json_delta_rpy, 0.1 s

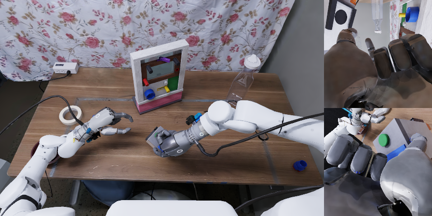R 384 7 229, 66 53 -52, 71 -66 23, 69, tips -48 -130 235, -47 -217 236, -13 -144 135, 8 -147 132, 29 -154 129. L 468 146 188, 14 -85 -50, 76 -24 61, 24, tips -59 148 224, -58 181 224, -25 147 126, -5 153 128, 13 161 121. Camera -9 17 968, 59 -1 -81, 1 -100 2

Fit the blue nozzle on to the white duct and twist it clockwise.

{"right": {"position": {"x": 4.0, "y": -1.7, "z": -2.4}, "rotation": {"roll": 0.1, "pitch": 2.6, "yaw": -3.1}, "grip": 0.29}, "left": {"grip": 0.28}}
